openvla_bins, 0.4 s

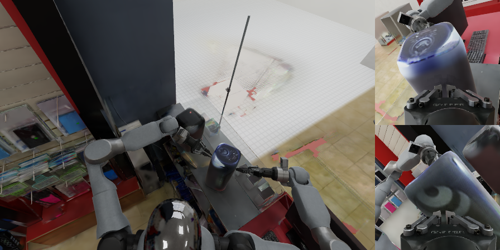R 271 239 952, -98 -7 21, 21 -12 97, 10. L 131 173 992, 79 57 22, -52 82 -24, 11. Camera 1143, 2 -64 -77

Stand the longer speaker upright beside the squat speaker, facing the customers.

132 119 134 132 137 126 31 124 139 120 125 126 119 30
